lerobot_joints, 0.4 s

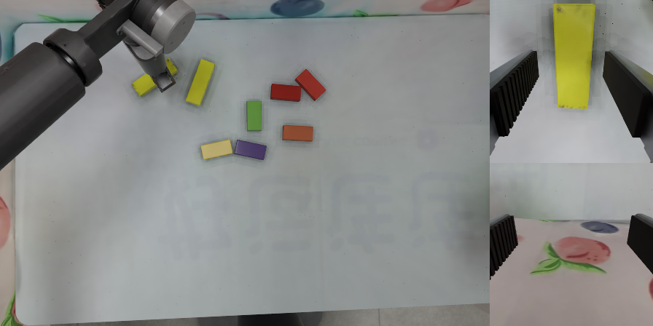R joints -34 99 103 -99 146 -147 59, 468 -395 329, 3 -3 -100, 100 1 3, 75. L joints 4 90 28 -41 -104 71 16, 633 232 37, 2 8 -100, -83 -56 -6, 49. Camera 411 87 737, 5 -3 -100, -4 -100 3
{"right_j1.pos": -33.6, "right_j2.pos": 99.4, "right_j3.pos": 103.5, "right_j4.pos": -98.7, "right_j5.pos": 145.7, "right_j6.pos": -147.3, "right_j7.pos": 59.2, "right_grip.pos": 100, "left_j1.pos": 4.4, "left_j2.pos": 90.0, "left_j3.pos": 28.0, "left_j4.pos": -41.1, "left_j5.pos": -104.5, "left_j6.pos": 70.7, "left_j7.pos": 15.6, "left_grip.pos": 66}

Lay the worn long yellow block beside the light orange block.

{"right_j1.pos": -33.6, "right_j2.pos": 99.4, "right_j3.pos": 103.5, "right_j4.pos": -98.7, "right_j5.pos": 145.7, "right_j6.pos": -147.3, "right_j7.pos": 59.2, "right_grip.pos": 100, "left_j1.pos": 6.7, "left_j2.pos": 91.5, "left_j3.pos": 28.5, "left_j4.pos": -37.1, "left_j5.pos": -104.9, "left_j6.pos": 70.2, "left_j7.pos": 18.2, "left_grip.pos": 34}
